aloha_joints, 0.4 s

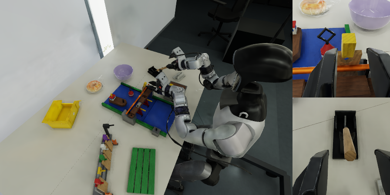R joints -39 -31 -23 -18 91 80 -78, 359 -261 152, 79 -30 -53, -34 -94 1, 42. L joints -53 -6 -40 13 -38 28 59, 401 -74 128, 97 -10 -21, -10 -99 -1, 26. Camera 143 435 701, 31 -56 -77, -88 -48 0
[-0.930, -0.113, -0.690, 0.228, -0.664, 0.486, 1.026, 0.31, -0.687, -0.544, -0.402, -0.313, 1.596, 1.394, -1.359, 0.51]

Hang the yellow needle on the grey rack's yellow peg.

[-0.997, -0.138, -0.655, 0.420, -0.642, 0.393, 0.947, 0.28, -0.687, -0.544, -0.402, -0.313, 1.596, 1.394, -1.359, 0.51]
